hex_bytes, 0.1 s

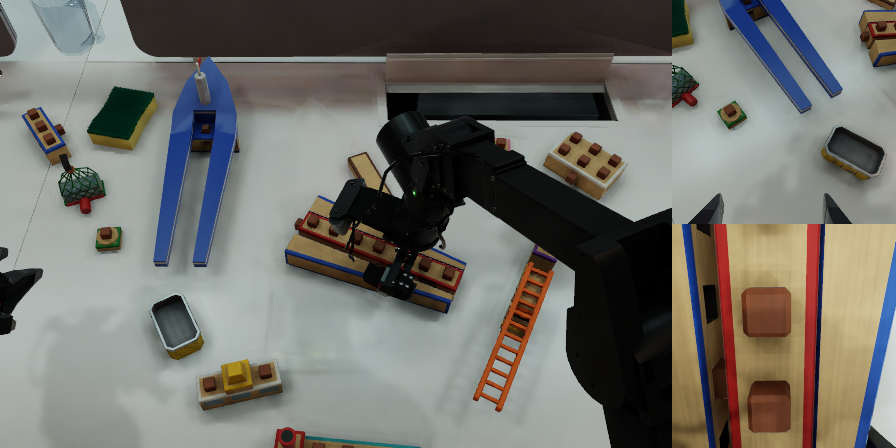R 81 696 422, -15 99 7, 41 0 91, 87. L -321 531 319, 39 64 66, 86 -1 -50, 47. Camera 719, 0 82 57, 100 0 0

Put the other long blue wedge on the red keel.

7FC8007EA8008008000C080080080080080080076D
